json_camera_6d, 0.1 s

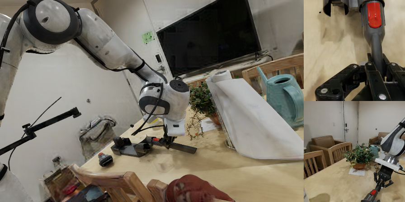R 77 202 888, -6 74 67, 69 -45 56, 17. Camera 433, -39 -89 -22
{"arm": {"position": [0.077, 0.202, 0.888], "rotation": [-0.719, -0.497, 0.486, 0.693, -0.452, 0.562], "gripper": 0.017}}

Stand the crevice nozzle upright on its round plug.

{"arm": {"position": [0.080, 0.174, 0.853], "rotation": [-0.715, -0.488, 0.501, 0.697, -0.431, 0.574], "gripper": 0.000}}
